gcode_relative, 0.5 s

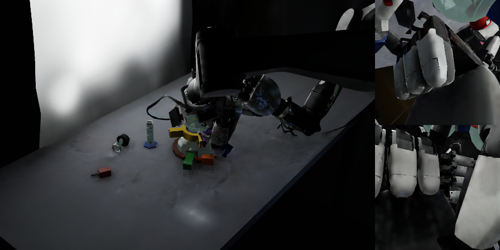R 428 1 149, 78 52 -35, -1 -55 -84, 31, tips 44 102 68, 46 45 74, 27 74 5, 40 74 -9, 51 73 -27. L 343 119 78, -47 -13 -87, 33 -94 -3, 34, tips 35 -103 70, 35 -42 72, 12 -75 5, 24 -76 -10, 38 -77 -26. Camera -248 942 737, 56 -66 -51, -76 -65 0

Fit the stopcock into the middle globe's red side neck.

T1 G91 G1 X-1.6 Y1.7 Z-1.2 A0.1 B-0.6 C1.3 S0.0
T2 G91 G1 X0.0 Y0.0 Z0.0 A0.0 B0.0 C0.0 S0.0
